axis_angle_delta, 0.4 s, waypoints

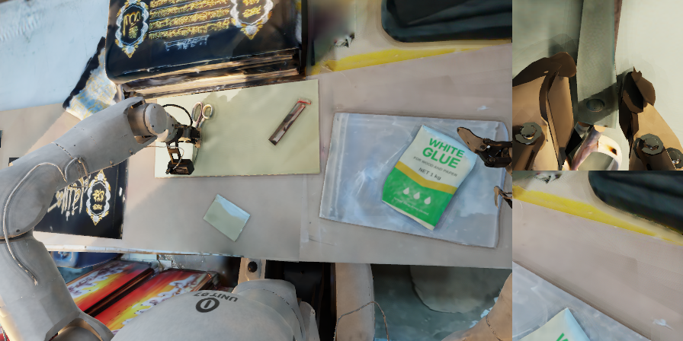R 455 -442 237, 89 37 -27, 39 -92 2, 120. L 470 265 17, 0 0 -100, -1 100 0, 23. Camera 300 -199 818, 8 30 -95, 3 -95 -30

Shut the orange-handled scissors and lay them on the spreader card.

left position: -2.0 -1.1 3.1; rotation: 0.07 0.02 1.00 4.6; gripper: 0.0
